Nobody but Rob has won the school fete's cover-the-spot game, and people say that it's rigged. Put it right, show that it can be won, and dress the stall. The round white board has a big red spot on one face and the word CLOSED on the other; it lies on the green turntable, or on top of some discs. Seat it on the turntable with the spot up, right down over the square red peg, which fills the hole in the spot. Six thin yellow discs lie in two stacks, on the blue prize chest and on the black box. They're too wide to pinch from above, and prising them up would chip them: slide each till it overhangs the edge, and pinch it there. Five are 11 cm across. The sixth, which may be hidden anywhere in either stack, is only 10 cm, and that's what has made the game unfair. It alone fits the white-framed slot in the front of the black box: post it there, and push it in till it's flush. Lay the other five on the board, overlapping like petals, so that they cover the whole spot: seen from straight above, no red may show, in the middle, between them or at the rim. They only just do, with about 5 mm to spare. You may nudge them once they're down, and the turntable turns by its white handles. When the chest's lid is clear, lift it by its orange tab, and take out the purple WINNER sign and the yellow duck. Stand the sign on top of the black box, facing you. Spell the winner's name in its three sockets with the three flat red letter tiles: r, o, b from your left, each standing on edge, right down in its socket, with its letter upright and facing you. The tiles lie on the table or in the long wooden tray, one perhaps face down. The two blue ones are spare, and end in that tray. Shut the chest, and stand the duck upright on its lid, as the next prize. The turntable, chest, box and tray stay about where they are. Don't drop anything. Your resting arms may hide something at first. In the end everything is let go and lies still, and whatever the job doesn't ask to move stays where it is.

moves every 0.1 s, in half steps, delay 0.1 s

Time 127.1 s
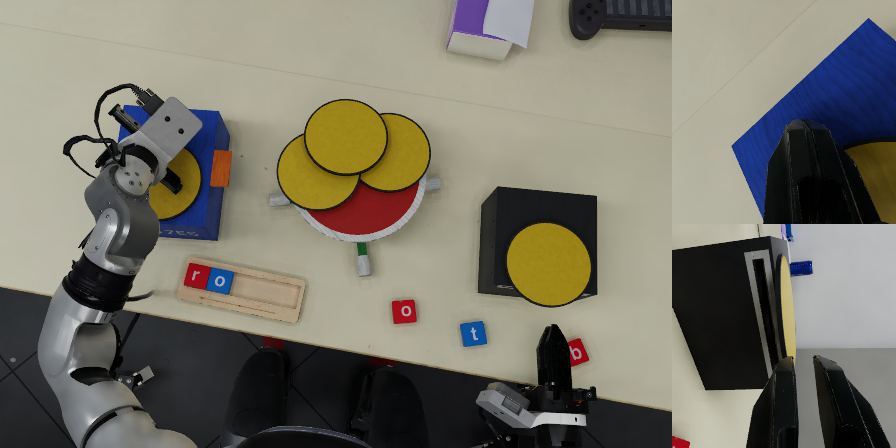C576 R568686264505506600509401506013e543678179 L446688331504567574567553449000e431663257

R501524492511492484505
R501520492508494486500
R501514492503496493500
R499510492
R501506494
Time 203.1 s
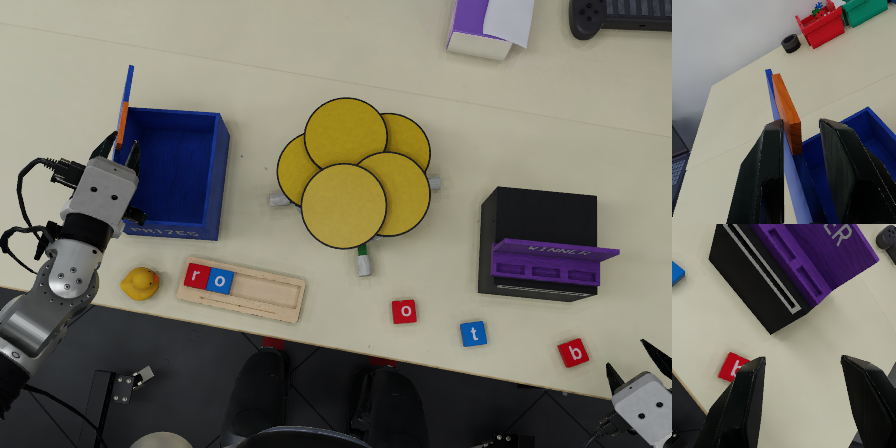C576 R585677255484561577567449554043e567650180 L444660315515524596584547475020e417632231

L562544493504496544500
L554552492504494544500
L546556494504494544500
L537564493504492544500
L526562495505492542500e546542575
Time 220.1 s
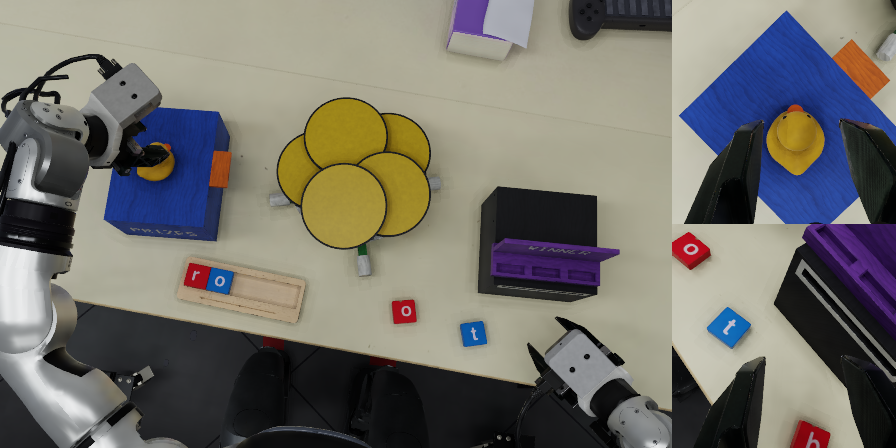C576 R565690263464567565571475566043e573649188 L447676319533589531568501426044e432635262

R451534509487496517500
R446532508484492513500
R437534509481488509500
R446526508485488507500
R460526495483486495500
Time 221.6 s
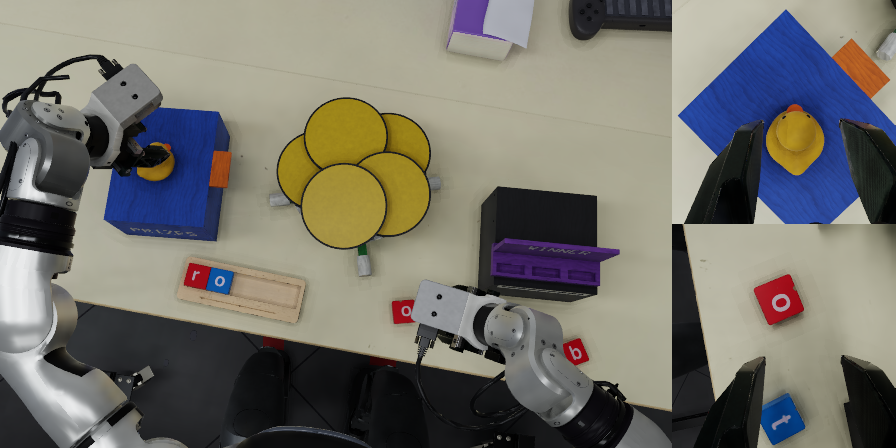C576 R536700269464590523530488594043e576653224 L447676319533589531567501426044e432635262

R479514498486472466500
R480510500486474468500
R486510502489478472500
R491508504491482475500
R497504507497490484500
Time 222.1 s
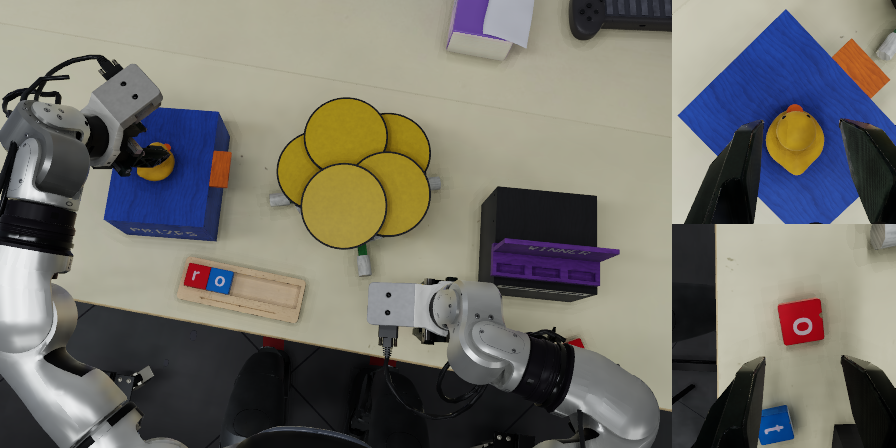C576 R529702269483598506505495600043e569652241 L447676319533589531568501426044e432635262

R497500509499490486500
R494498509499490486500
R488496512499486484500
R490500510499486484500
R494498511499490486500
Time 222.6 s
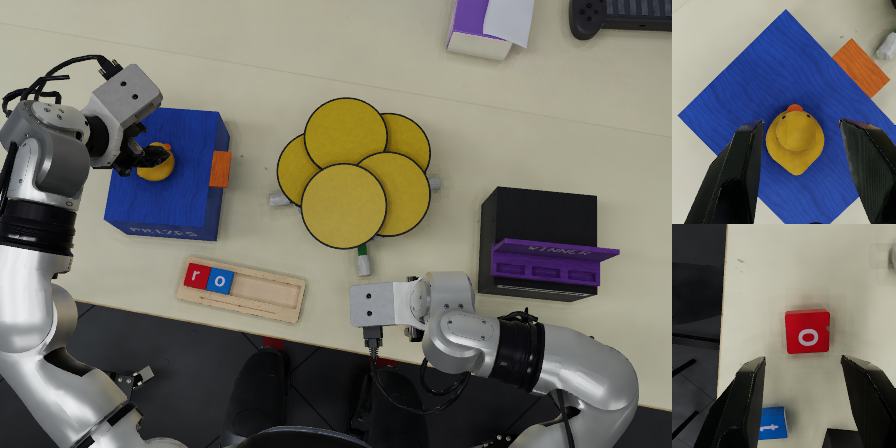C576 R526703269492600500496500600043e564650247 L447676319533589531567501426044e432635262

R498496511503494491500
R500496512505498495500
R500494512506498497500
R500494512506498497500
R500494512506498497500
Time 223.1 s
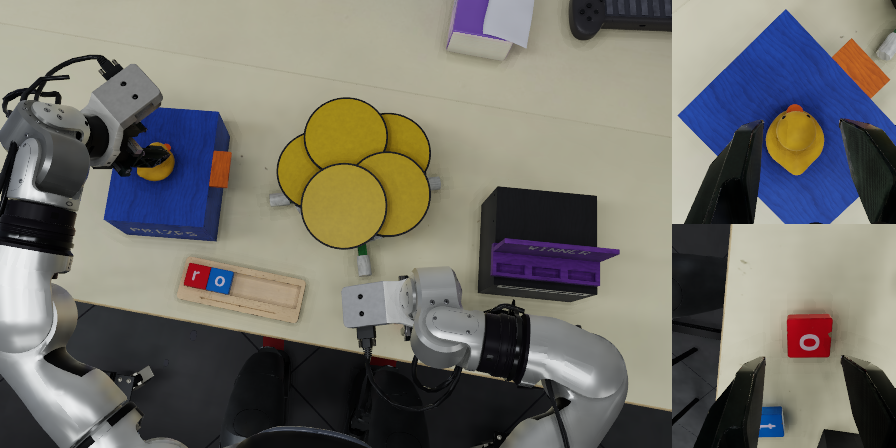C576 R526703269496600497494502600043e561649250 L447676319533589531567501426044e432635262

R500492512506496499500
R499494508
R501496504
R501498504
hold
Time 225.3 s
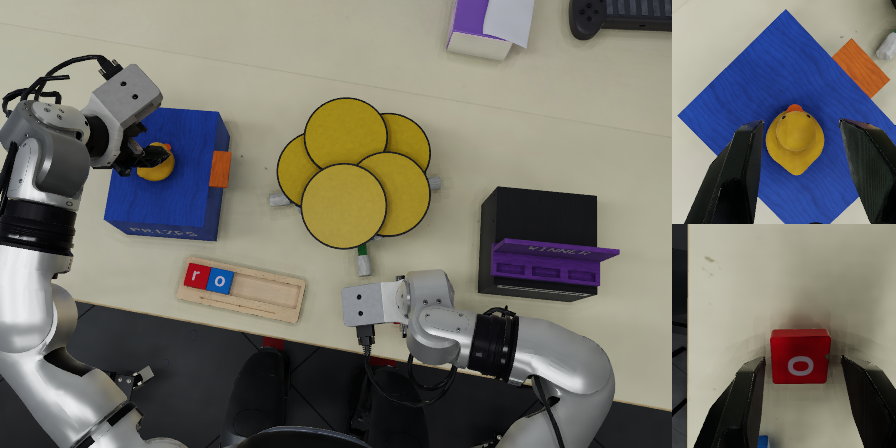C576 R526712271498600501492499600043e560654249 L447676319533589531567501426044e432635262

R499504496498500502480
R499504496498500502480
R500502498500500500488
R500500500500502500493
R500500500500502500493
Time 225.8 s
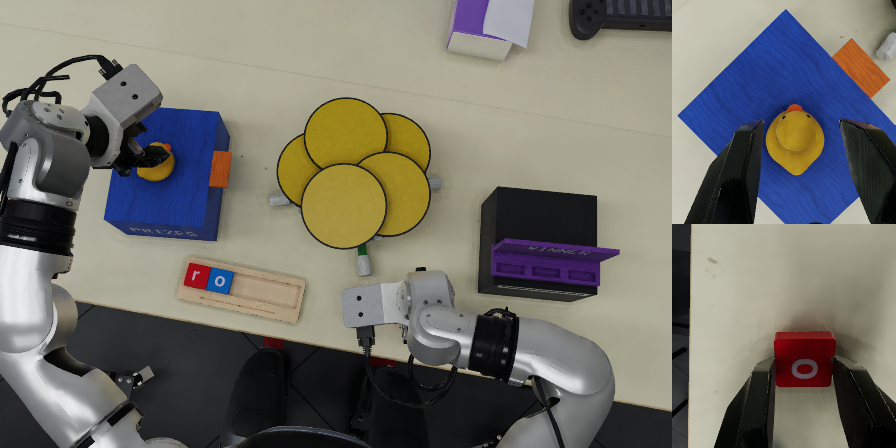C576 R526712270497600500492500600031e561654249 L447676319533589531567501426044e432635262

R500500500500500500493
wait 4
R502478498500496500490
R505456495500494500490
R507460495500478500490
R505478493498466502490
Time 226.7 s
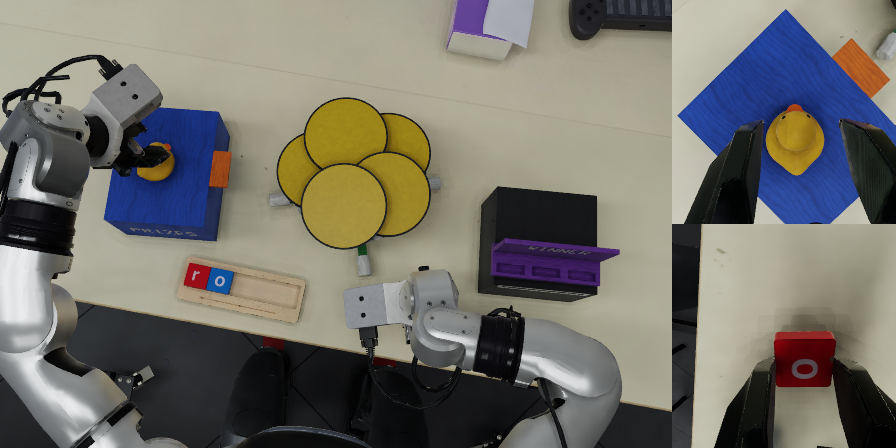C576 R527708270498600501489499599031e562652249 L447676319533589531567501426044e432635262

R506494491498456500490
R507498495500452500490
R509500494502452500490
R511502494500452500490
R513502494500454500490
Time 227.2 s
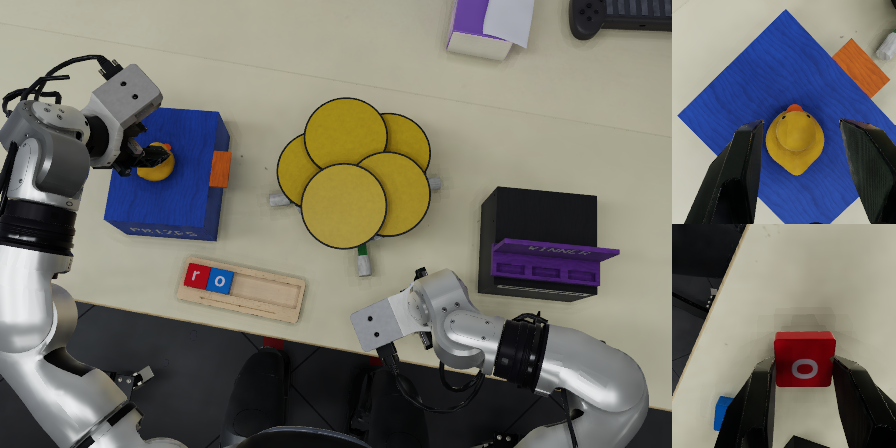C576 R529707268497600499460500592031e566648246 L447676319533589531567501426044e432635262

R513502494500454500490
R513500494502454500490
R513502494500454500490
R513502494500454498490
R513502494500454498490
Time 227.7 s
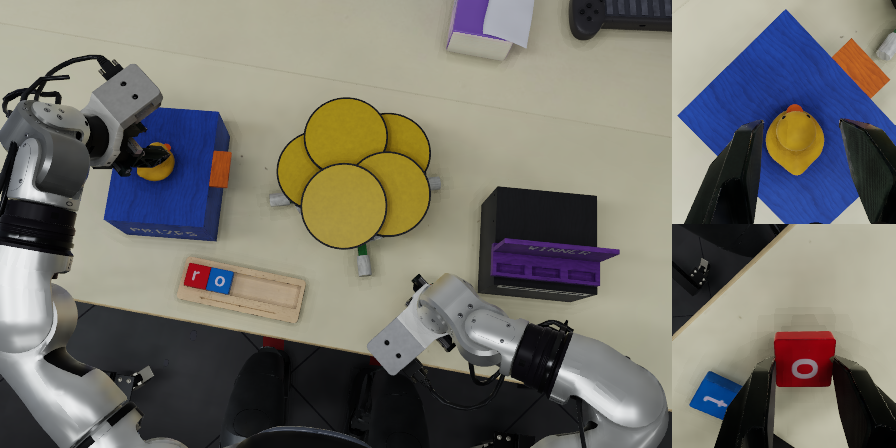C576 R531708267496600498431499573031e569646243 L447676319533589531567501426044e432635262

R513504494500454498490
R511504496500454500490
R510508498500470500490
R508510499500484500490
R508514499
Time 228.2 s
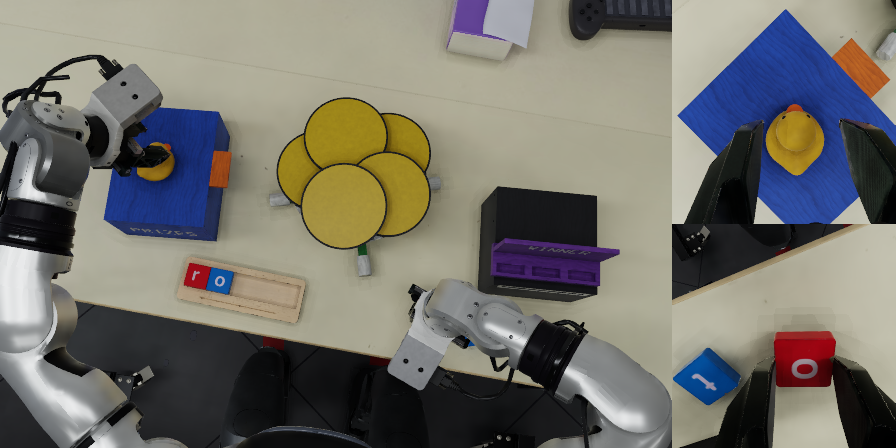C576 R533709266497600497413499550031e569645242 L447676319533589531567501426044e432635262

R506516497
R506516497
R504510497
R502506498
R500502498500500500517
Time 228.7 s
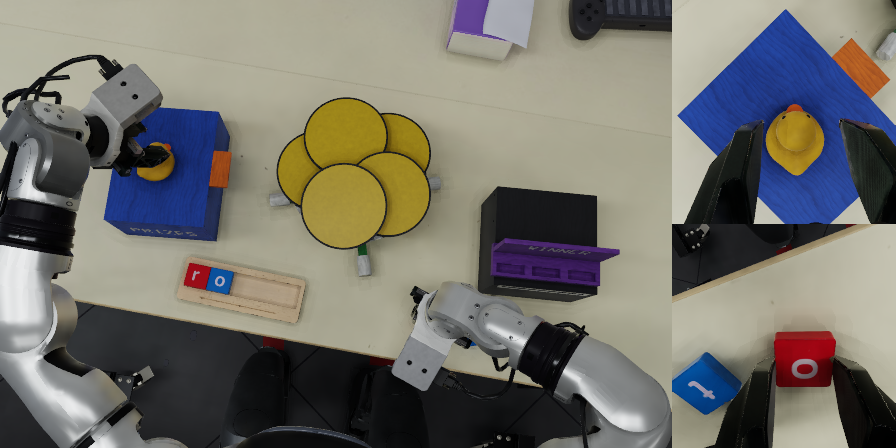C576 R534712266498600498412499548031e570647241 L447676319533589531567501426044e432635262

R500502498498500500517
R502500498498500500512
R501500496
hold
hold
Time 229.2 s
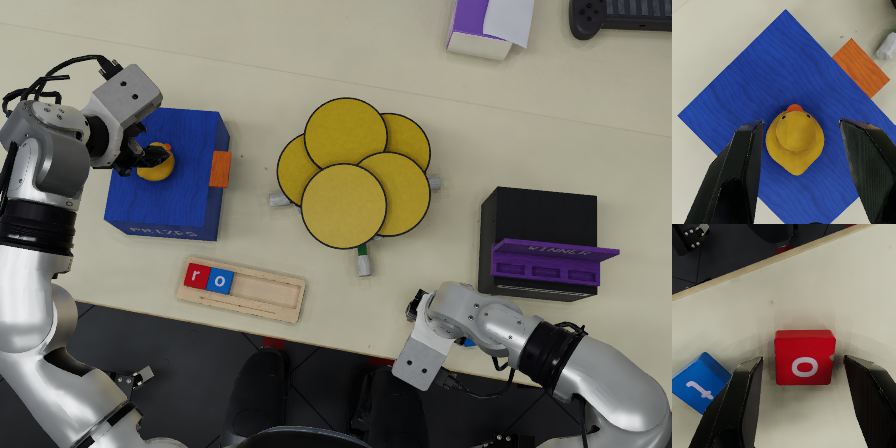C576 R534712266498600498412499547046e569647241 L447676319533589531567501426044e432635262

hold
hold
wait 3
R499478492500506502500
R495458483498512502500
R489456472499524506500
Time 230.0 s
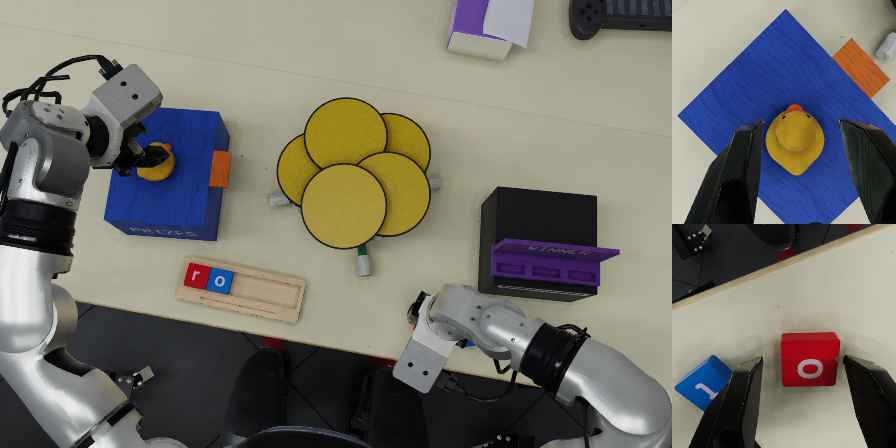C576 R535710265498600497413499550046e570646240 L447676319533589531567501426044e432635262

R484468466500534510500
R488484476499526508500
R490490490499528508500
R492492499498534511500
R494494501498542511500
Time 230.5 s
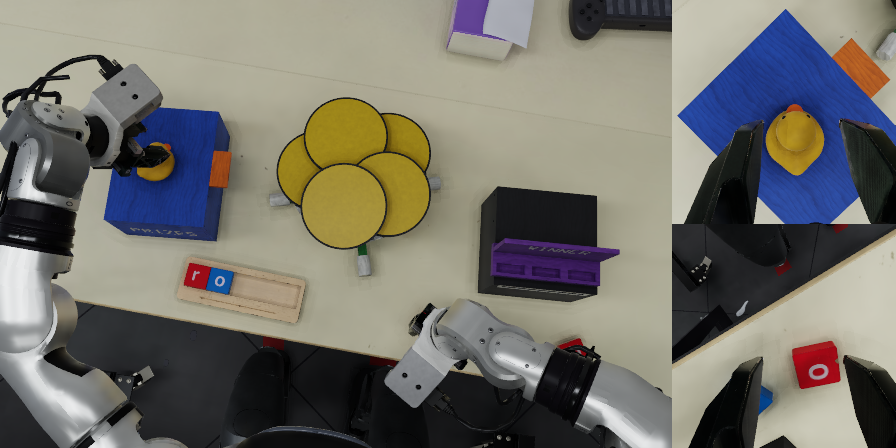C576 R533705259492600497426496567046e573644236 L447676319533589531567501426044e432635262

R495494505498544511500
R495494507498544511500
R497494509498546513500
R497496509498546513500
R498496511498544513500
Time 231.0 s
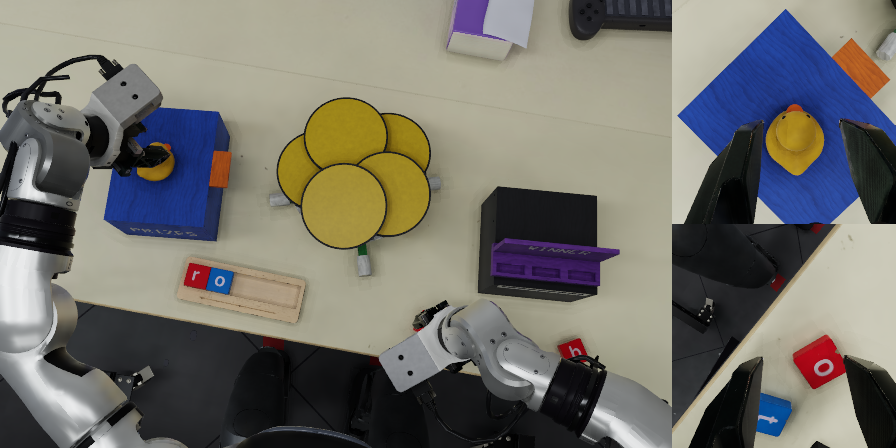C576 R533704260482598498453493588046e574645233 L447676319533589531567501426044e432635262

R498494513498544511500
R499494514498544511500
R501494514498546511500
R501494514498546511500
R499494514500544510500
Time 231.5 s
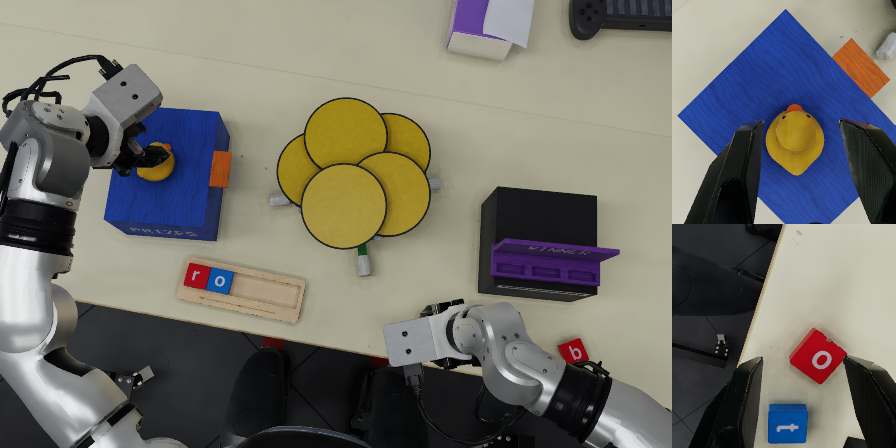C576 R532704261475597503485493599046e575646231 L447676319533589531567501426044e432635262

R499494516500544510500
R499494514498544513500
R499494516498544513500
R499494516498546513500
R499492518500546510500
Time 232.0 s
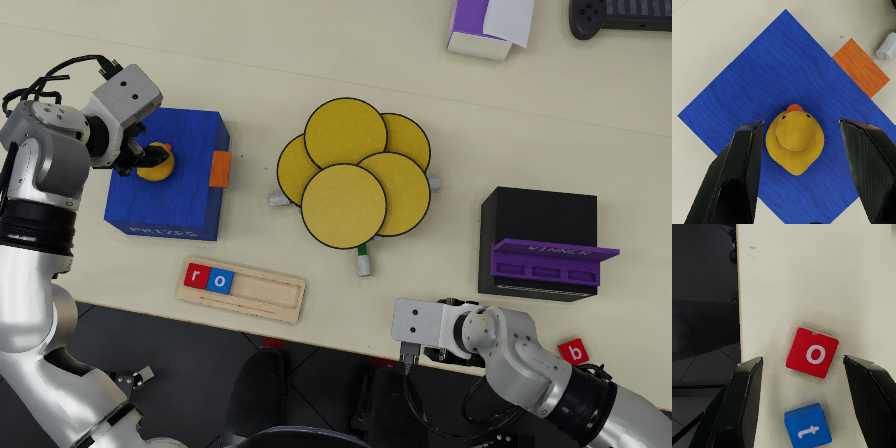C576 R532703263469595510519496598046e575649230 L447676319533589531567501426044e432635262

R499492516500546510500
R501492518500544510500
R502494514499530508500e500504498
R502494510501514504500e500494500
R501496504
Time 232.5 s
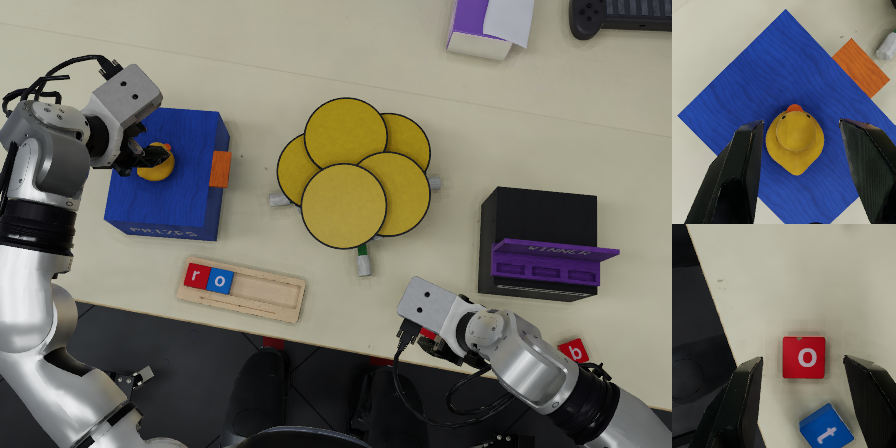C576 R532703266467593518547500588046e575653229 L447676319533589531567501426044e432635262

hold
R499498504
R501498506
R501498506
hold
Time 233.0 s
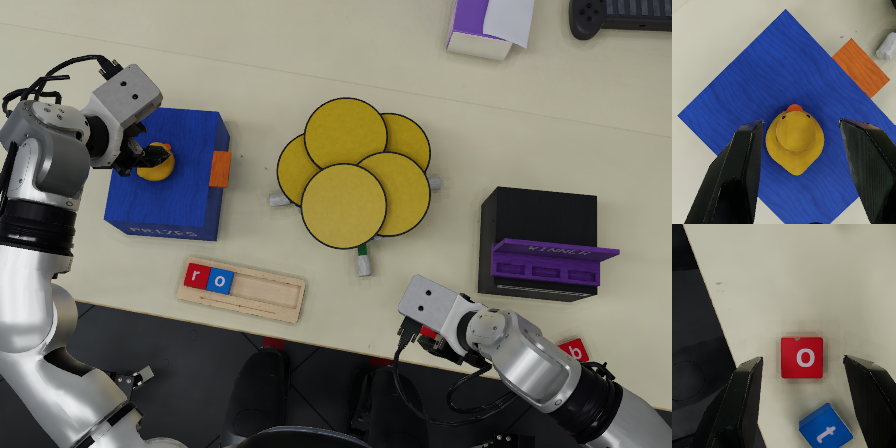C576 R532702266466592518548500588046e575652229 L447676319533589531567501426044e432635262

hold
hold
R498516502
R498530502
R500536502
R502524502
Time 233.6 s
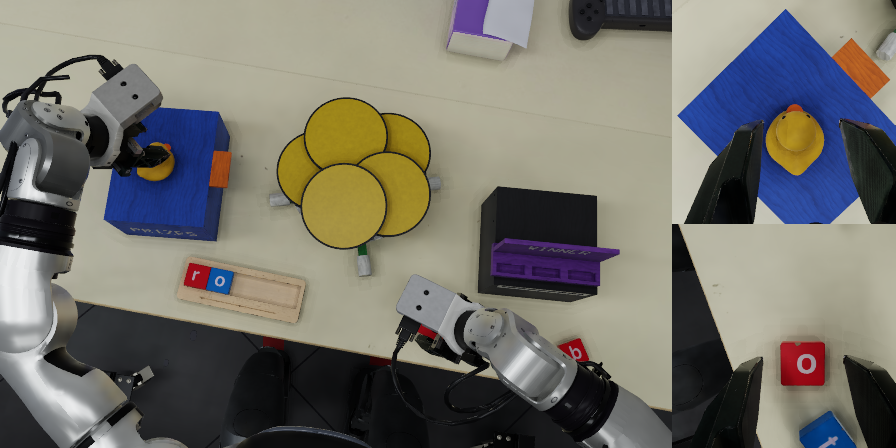C576 R532705266466592518548501588046e575653229 L447676319533589531567501426044e432635262

R500518502
R500518500
R500522500
R500522500
R500520500502502500500
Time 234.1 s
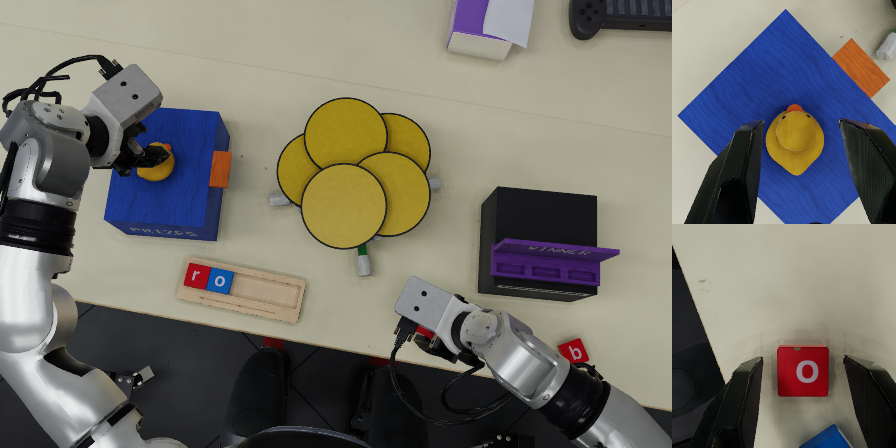C576 R532709266466592518548500588046e574655229 L447676319533589531567501426044e432635262

R500520500
R500514500
R500508500
R502504498
R500504498
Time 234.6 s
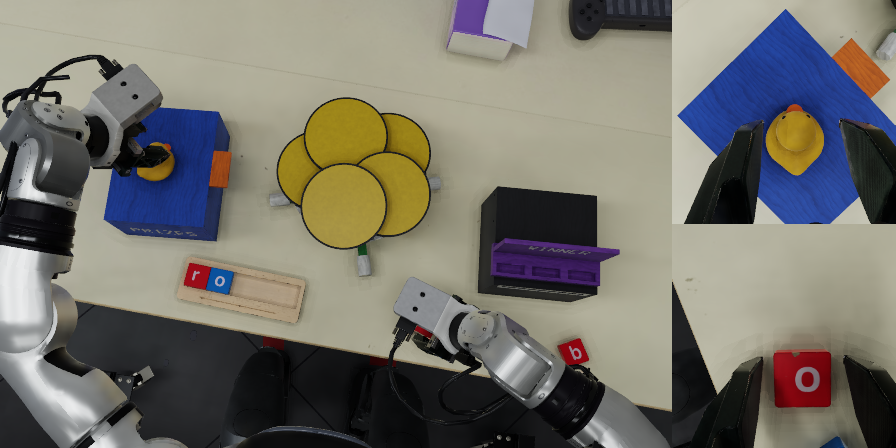C576 R532712267466592519548499587046e574657229 L447676319533589531567501426044e432635262

R500504498
R502504498498500498477
R502502498498500498477
R502502498500500500487
R500500500500500500493
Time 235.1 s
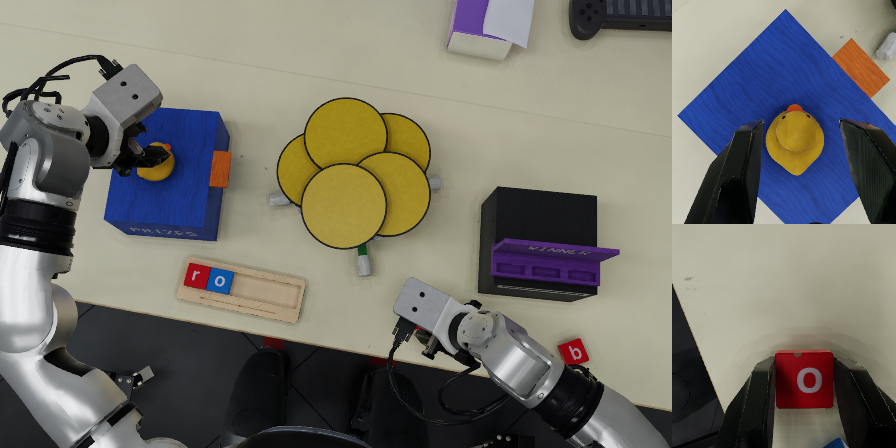C576 R532712267467592519548500587031e574657229 L447676319533589531567501426044e432635262

R500500500500500500493
R500500500500500500493
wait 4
R502472502502502502490
R504446501505504503490
R503438506515508514490
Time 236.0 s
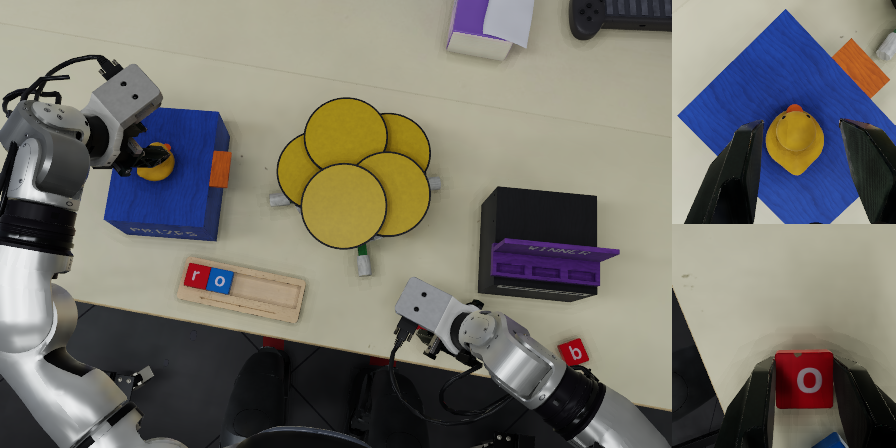C576 R533710267467592520549498587031e575656228 L447676319533589531567501426044e432635262

R504448509524514522490
R505456515533518527490
R502452522537516528490
R499448529540516529490
R503446530540516529490
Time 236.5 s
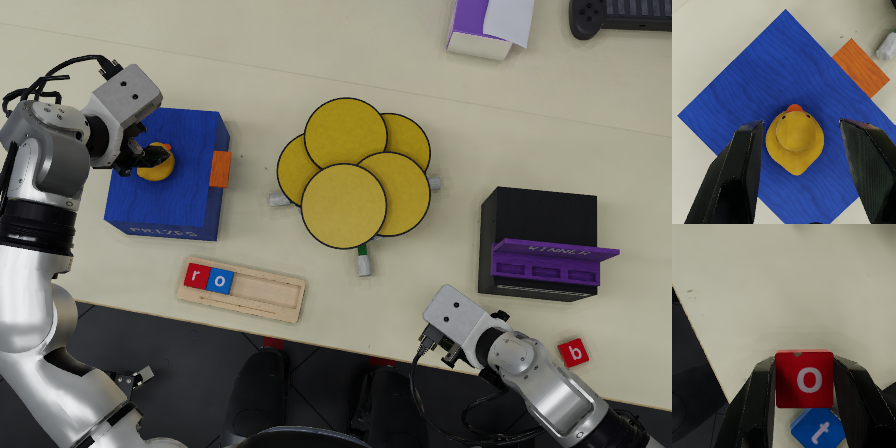C576 R537703267460583539561492579031e578649216 L447676319533589531567501426044e432635262

R501446530540518529490
R504442534542518529490
R506444531542518529490
R510444531541520527490
R513444528541520527490
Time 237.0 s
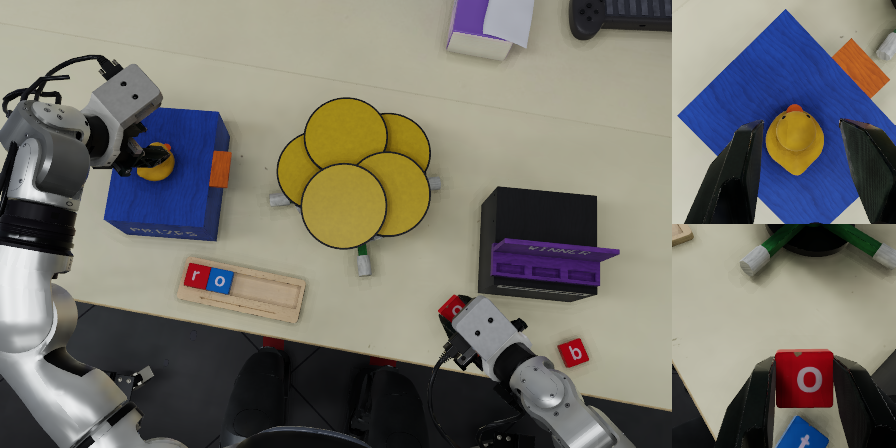C576 R539695271454561564574487566031e578642207 L447676319533589531567501426044e432635262

R515446526541518525490
R516450523539518525490
R516450523539520524490e496542468
R518456519537520524490
R519456517534520522490
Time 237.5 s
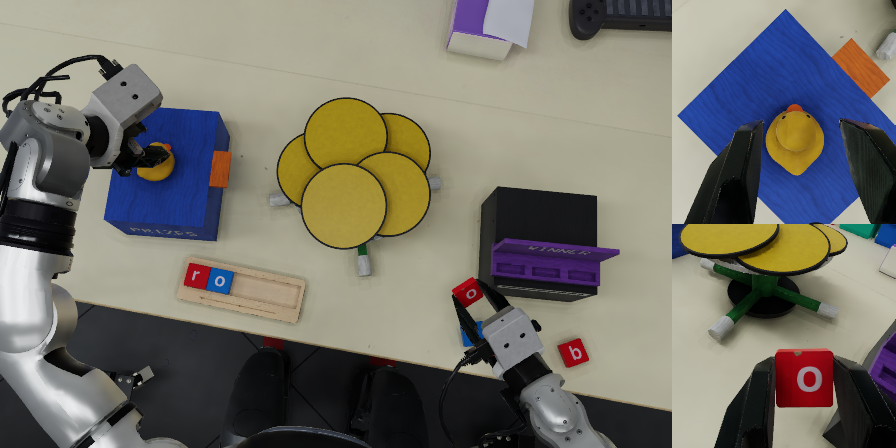C576 R542686276456532584586486549031e577645202 L447676319533589531567501426044e432635262

R519456515534518522490
R519458513534518522490
R519462513534518522490
R518466511533518523490
R519470507533518523490
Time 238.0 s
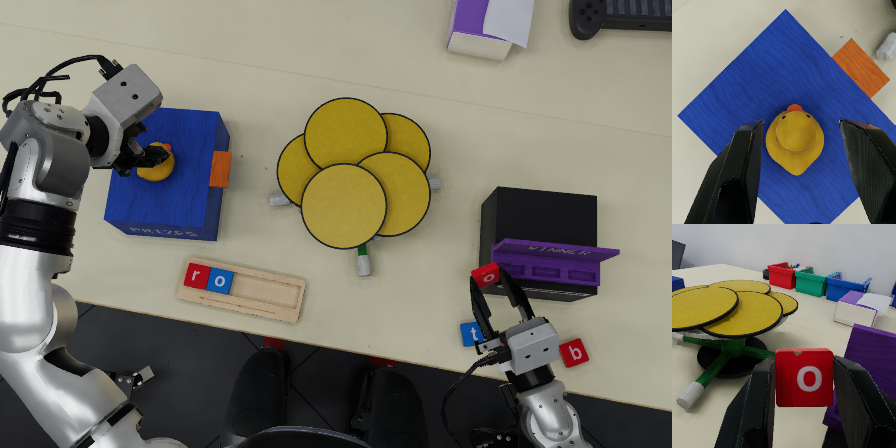C576 R546677280468501595594491532031e574658196 L447676319533589531567501426044e432635262

R521472504533518523490
R521476502533518523490
R522480500533518523490
R541494493527526513490
R558504485521534504490
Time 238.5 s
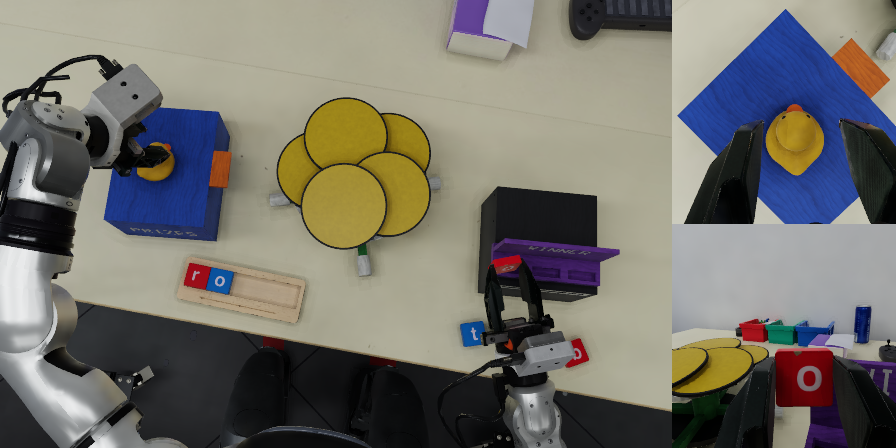C576 R552672281485473595599502516031e568671195 L447676319533589531567501426044e432635262

R562516481516534497490
R557520480513530496490
R545522482509522496490
R536516483508518497490
R524512498506510497490
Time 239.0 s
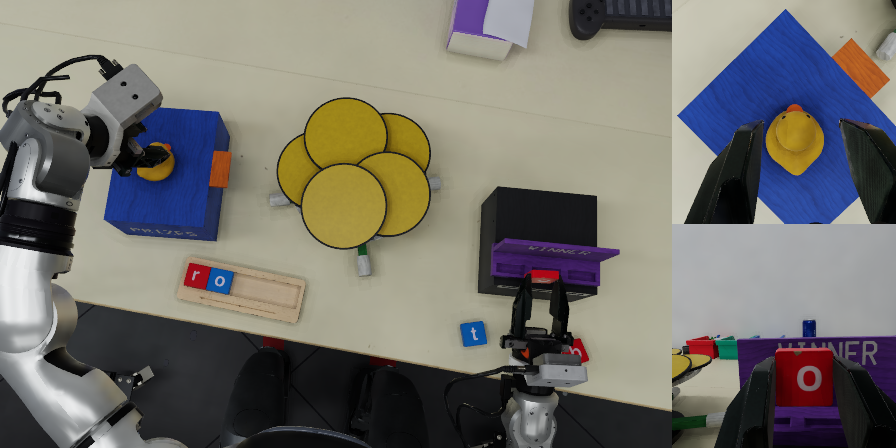C576 R563676278506465593600502495031e562677194 L447676319533589531567501426044e432635262

R514510508504506499490
R510508510
R508508509
R506508509
R506508509502502502490
